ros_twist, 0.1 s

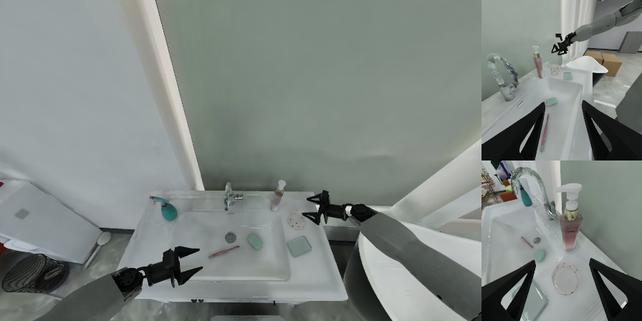R 551 -271 331, 43 78 -46, 86 -50 -4, 89. L 318 206 374, 33 -93 -17, -94 -34 1, 59. Base. Camera 159 58 1039, 71 -1 -71, 0 -100 1

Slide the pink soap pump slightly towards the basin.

right_twist: {linear: {x: 0.107, y: -0.013, z: -0.049}, angular: {x: 0.47, y: -0.32, z: 0.20}}
right_gripper: {position: 0.090}
left_twist: {linear: {x: 0.000, y: 0.000, z: 0.000}, angular: {x: 0.00, y: 0.00, z: 0.00}}
left_gripper: {position: 0.060}
cmd_vel: {linear: {x: 0.000, y: 0.000}, angular: {z: 0.00}}
